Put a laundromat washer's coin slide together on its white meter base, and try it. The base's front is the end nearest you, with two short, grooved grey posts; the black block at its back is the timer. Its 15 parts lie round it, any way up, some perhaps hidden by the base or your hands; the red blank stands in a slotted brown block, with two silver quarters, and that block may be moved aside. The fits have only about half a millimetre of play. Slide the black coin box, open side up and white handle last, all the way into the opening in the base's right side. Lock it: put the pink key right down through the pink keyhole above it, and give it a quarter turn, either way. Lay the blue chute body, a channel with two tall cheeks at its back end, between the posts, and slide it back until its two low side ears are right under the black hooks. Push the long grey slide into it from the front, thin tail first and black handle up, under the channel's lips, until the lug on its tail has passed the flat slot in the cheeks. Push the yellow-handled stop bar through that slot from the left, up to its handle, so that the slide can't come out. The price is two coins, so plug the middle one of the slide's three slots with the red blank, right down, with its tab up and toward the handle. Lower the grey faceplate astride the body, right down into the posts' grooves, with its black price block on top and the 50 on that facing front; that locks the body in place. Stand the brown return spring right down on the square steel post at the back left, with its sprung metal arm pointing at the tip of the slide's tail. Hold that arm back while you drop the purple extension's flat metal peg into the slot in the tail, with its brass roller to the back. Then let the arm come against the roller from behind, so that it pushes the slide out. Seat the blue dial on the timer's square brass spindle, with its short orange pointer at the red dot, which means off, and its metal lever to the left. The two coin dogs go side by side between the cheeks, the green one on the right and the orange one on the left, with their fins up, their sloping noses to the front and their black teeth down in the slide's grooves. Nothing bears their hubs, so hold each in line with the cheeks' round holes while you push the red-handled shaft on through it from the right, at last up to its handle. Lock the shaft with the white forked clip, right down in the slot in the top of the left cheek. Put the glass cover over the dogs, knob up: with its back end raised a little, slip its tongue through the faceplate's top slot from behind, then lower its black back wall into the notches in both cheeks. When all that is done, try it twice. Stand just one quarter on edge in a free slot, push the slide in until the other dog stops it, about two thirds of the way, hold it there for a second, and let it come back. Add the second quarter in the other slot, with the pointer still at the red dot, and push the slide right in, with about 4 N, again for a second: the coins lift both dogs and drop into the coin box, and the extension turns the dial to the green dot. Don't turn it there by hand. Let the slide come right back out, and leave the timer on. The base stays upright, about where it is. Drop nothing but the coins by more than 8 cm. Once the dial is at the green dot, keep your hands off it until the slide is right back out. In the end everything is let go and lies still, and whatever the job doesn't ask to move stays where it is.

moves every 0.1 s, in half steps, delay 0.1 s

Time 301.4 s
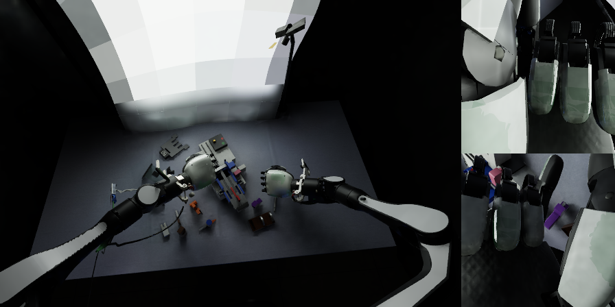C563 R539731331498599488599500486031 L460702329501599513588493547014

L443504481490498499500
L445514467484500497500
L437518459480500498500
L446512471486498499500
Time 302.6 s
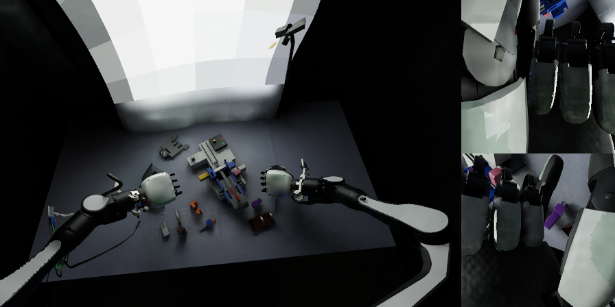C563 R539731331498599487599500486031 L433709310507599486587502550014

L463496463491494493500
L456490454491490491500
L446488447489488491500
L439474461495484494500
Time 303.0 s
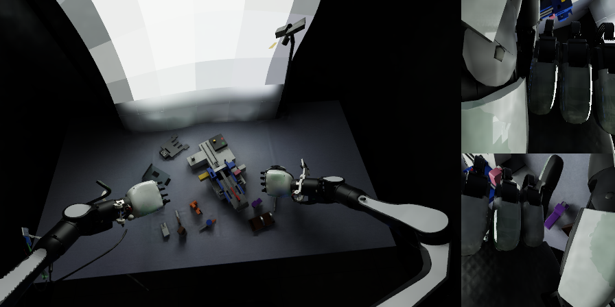C563 R539731331498599487599500486031 L424709300512597479584501554014

L436460475500482496500
L439456483502480496500
L461470491502486498500
L472474500504490498500
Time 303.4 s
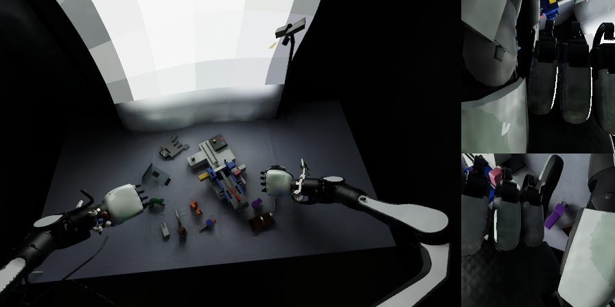C563 R539731331498599487599500486031 L413702296516597481577500563014

L478472504506492499500
L476474504506492500500
L478476504506492500500
L482480502504494500500
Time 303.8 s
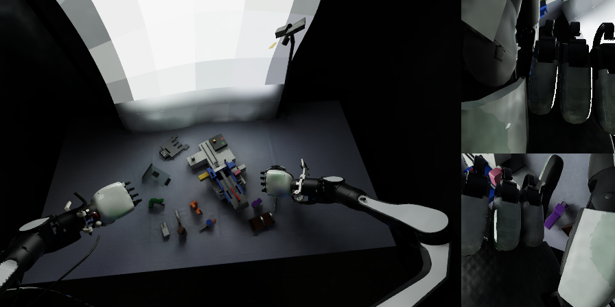C563 R539731331498599487599500486031 L409698297517598486575497567014

L488484503504496500500
L490486503
L490488501502496500500
L488488503504496500500
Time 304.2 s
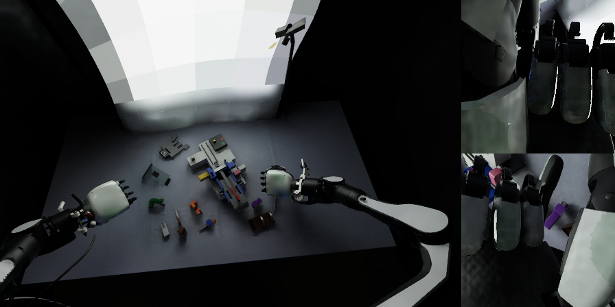C563 R539731331498599487599500486031 L407696298517598488573496568014

L488486503504494500500
L494492500
L498494500
hold
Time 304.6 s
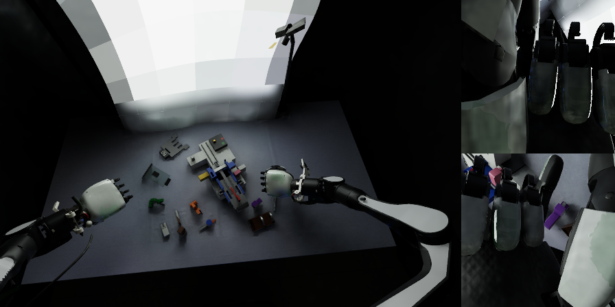C563 R539731331498599487599500486031 L405694298516598491571495570014

hold
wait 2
R502512504
R505524508498500500500
R507536517
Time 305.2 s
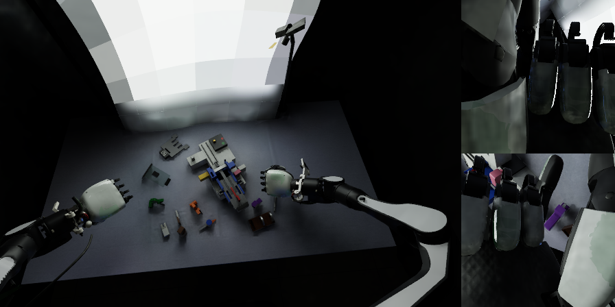C563 R539732332498599488599500486031 L405694298517598491571495570014

R506544525
R502540522
R499534516
R497518508498498500467
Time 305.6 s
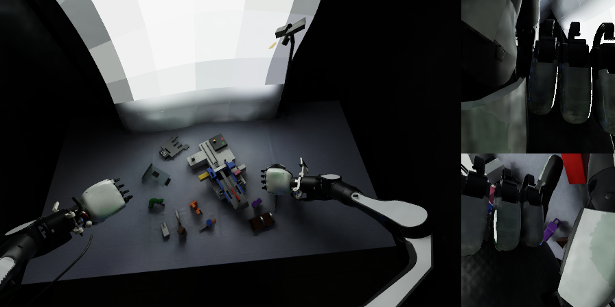C563 R541738336499599487599499486031 L405694298517598491571494570014

R498508502498498500467
R500502500500498500481
R500500500500500500485
R500500500500500500485
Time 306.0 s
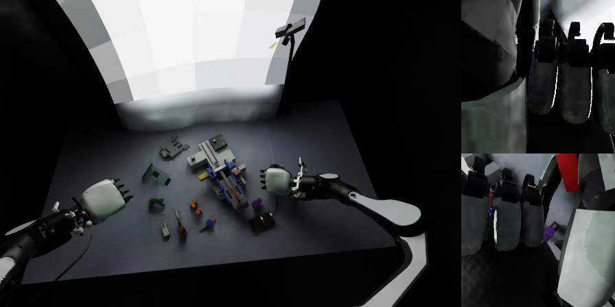C563 R540740336499599486599499486018 L405694298517598491571494570014

R500500500500500500485
R498496502
R498490502502500500490
R498480502
R500472502
R502452502
